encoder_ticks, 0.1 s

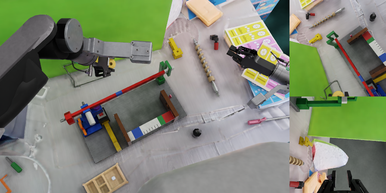R joints 30 67 -89 -62 -36 -22 -66, 430 -347 168, 78 62 -3, 3 2 100, 23. L joints -76 39 80 -98 -2 30 -68, 458 46 278, 19 -32 -93, -88 37 -30, 28. Camera 117 64 928, 32 -11 -94, -32 -95 0
2388,2806,1039,1347,1633,1797,1297,23,1187,2495,2956,930,2022,2390,1274,28

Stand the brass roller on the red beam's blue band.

2388,2806,1039,1347,1633,1797,1297,22,1106,2490,3017,857,2056,2405,1246,0
